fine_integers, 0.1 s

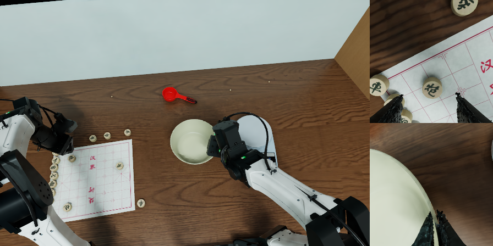R 344 -145 105, 66 8 -74, -18 -95 -26, 6. L 393 398 77, 13 -3 -99, -43 -90 -3, 39. Camera 23 -15 813, 50 -3 -87, -10 -99 -2
34403,-14507,10464,-27488,3911,-10290,568,39344,39772,7712,-30563,6935,-2050,3886

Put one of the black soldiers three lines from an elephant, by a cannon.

34673,-17113,10561,-27431,3106,-10169,0,41452,38009,8839,-30851,4575,-1908,3962
